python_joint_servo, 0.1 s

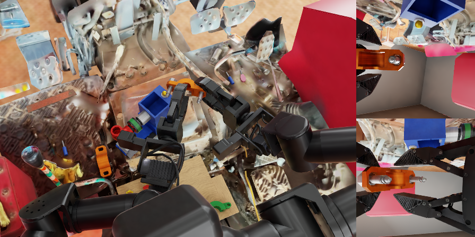R joints -6 -105 38 -147 3 31 -31, 459 -249 323, 93 35 -13, 12 5 99, 38. L joints 123 168 86 -122 134 -72 18, 459 -196 322, 79 -60 -12, 17 3 99, 50. Camera 7 4 1167, 41 -16 -90, -38 -93 0
right.servo_j([-0.112, -1.833, 0.670, -2.560, 0.047, 0.533, -0.533])
right.gripper.move(0.038)
left.servo_j([2.147, 2.934, 1.506, -2.126, 2.335, -1.261, 0.311])
left.gripper.move(0.050)

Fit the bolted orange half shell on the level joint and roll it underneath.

right.servo_j([-0.102, -1.828, 0.601, -2.572, 0.067, 0.605, -0.369])
right.gripper.move(0.000)
left.servo_j([2.133, 2.902, 1.457, -2.204, 2.287, -1.320, 0.341])
